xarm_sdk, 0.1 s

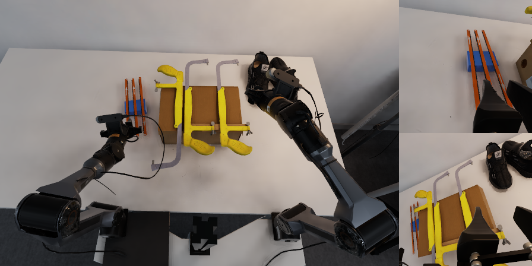R 337 -177 305, 75 10 -65, -19 -91 -36, 50. L 332 288 121, 84 7 -54, 12 -99 6, 27. Camera -105 16 886, 46 -1 -89, 2 -100 2
right.set_servo_cartesian([336.9, -177.1, 305.0, -151.0, -42.0, -32.1])
right.set_gripper_position(424)
left.set_servo_cartesian([332.3, 288.4, 121.5, 173.6, -57.0, 12.6])
left.set_gripper_position(227)

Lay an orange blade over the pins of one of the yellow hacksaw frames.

right.set_servo_cartesian([367.6, -160.7, 285.8, -154.9, -39.3, -34.7])
right.set_gripper_position(380)
left.set_servo_cartesian([344.1, 298.7, 101.0, 177.9, -55.2, 12.3])
left.set_gripper_position(224)
